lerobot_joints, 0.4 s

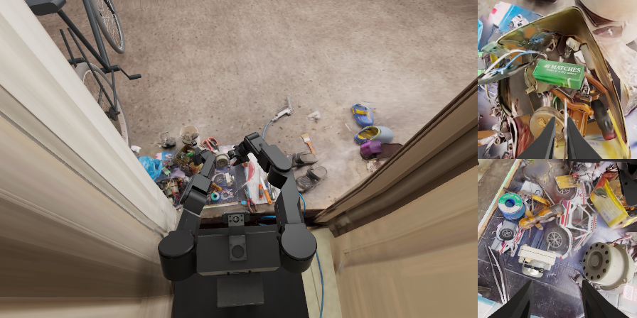R joints -72 2 82 -25 13 71 -38, 552 3 183, -18 60 -78, 91 40 10, 41. L joints 50 2 -33 30 24 52 -45, 631 229 103, 40 45 -79, 56 -81 -18, 11. Camera -134 7 1438, 49 -3 -87, -5 -100 0
{"right_j1.pos": -72.0, "right_j2.pos": 1.8, "right_j3.pos": 82.1, "right_j4.pos": -24.7, "right_j5.pos": 12.9, "right_j6.pos": 71.2, "right_j7.pos": -37.6, "right_grip.pos": 41, "left_j1.pos": 49.8, "left_j2.pos": 1.7, "left_j3.pos": -33.1, "left_j4.pos": 30.0, "left_j5.pos": 24.4, "left_j6.pos": 52.3, "left_j7.pos": -45.3, "left_grip.pos": 11}

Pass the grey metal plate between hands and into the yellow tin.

{"right_j1.pos": -72.0, "right_j2.pos": 1.8, "right_j3.pos": 82.1, "right_j4.pos": -24.7, "right_j5.pos": 12.9, "right_j6.pos": 71.2, "right_j7.pos": -37.6, "right_grip.pos": 42, "left_j1.pos": 50.2, "left_j2.pos": 2.3, "left_j3.pos": -32.9, "left_j4.pos": 29.8, "left_j5.pos": 24.7, "left_j6.pos": 52.4, "left_j7.pos": -45.4, "left_grip.pos": 11}
